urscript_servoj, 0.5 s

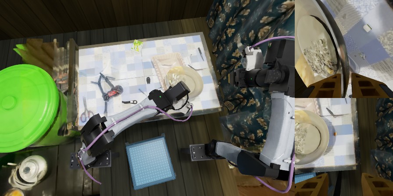R joints -13 79 100 -85 -5 -12, 276 -357 313, 46 0 -89, 0 -100 0, 34. L joints -61 120 100 -37 -9 70, 279 -140 122, 40 -38 -83, -67 50 -55, 7. Camera 32 5 876, 31 -1 -95, -6 -100 -1
servoj([-0.2214, 1.3705, 1.7424, -1.4792, -0.0949, -0.2041]) # right
rq_move(161) # right
servoj([-1.0645, 2.0938, 1.7392, -0.6528, -0.1634, 1.2156]) # left
rq_move(235) # left

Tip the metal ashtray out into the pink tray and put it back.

rq_move(160) # right
servoj([-1.0753, 2.0770, 1.7682, -0.6055, -0.1245, 1.2327]) # left
rq_move(255) # left
